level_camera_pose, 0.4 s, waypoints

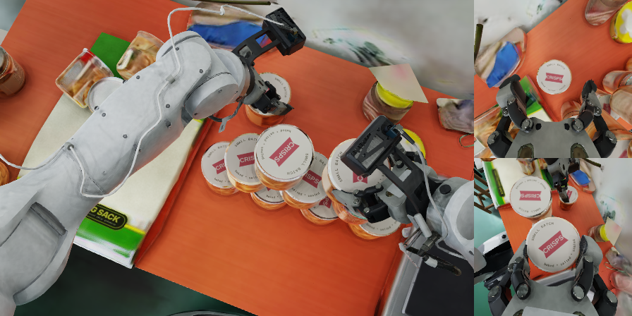R 170 678 175, -51 71 49, 68 -1 74, 88. L 55 812 368, 45 83 32, 58 0 -82, 109. Camera 936, 0 96 27, 100 0 0
R543670294449571549568499574088 L514703342545583532558500418109

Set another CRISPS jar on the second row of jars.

R540675294448571548568499574047 L514716342545583532558500419109
